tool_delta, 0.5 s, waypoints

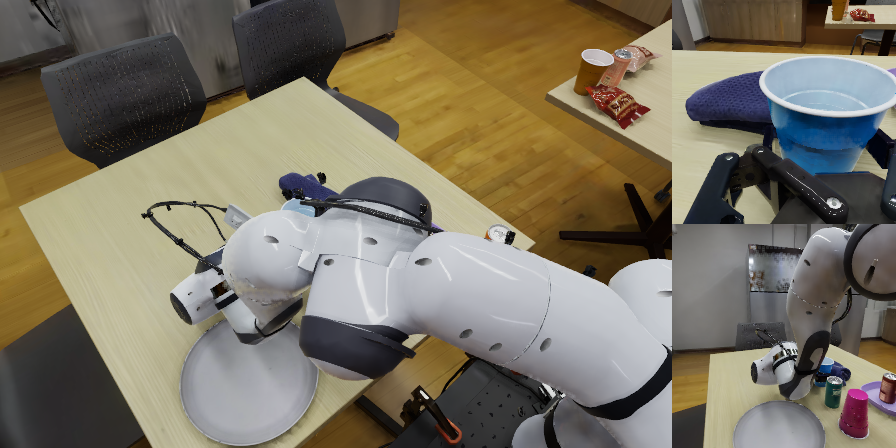R -74 843 694, 60 25 76, 79 1 -62, 81. Camera 907, 0 77 64, 100 0 0

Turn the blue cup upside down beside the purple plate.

R504501500499501500499
